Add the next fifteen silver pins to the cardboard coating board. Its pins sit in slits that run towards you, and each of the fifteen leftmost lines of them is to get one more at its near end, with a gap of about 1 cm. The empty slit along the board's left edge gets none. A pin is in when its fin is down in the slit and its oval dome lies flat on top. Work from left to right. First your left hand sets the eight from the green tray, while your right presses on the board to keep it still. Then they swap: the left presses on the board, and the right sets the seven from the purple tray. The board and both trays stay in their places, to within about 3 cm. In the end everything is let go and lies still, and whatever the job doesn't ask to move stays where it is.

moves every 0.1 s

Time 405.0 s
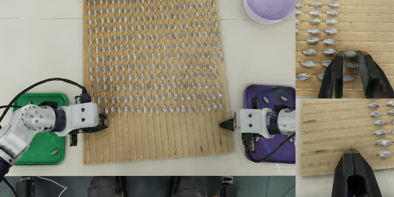C577 R547679273427569504502497600000e580633226 L478679273574567507508502400018e426629229

R502509494496501498500
R502509494496501498500
R502509494496501498500
R502509494496501498500
R502509494496501498500
R502509494496501498500
R502509494496501498500
R502509494496501498500
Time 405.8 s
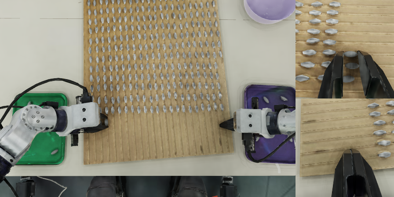C577 R547679273427569504502497600000e580633226 L478679274573568508509501400018e426630229

R502509494496501498500
R502509494496501498500
R502509494496501498500
R502509494496501498500 L500499500500500500514
R502509494496501498500 L500499500501500500507
R502509494496501498500
R502509494496501498500
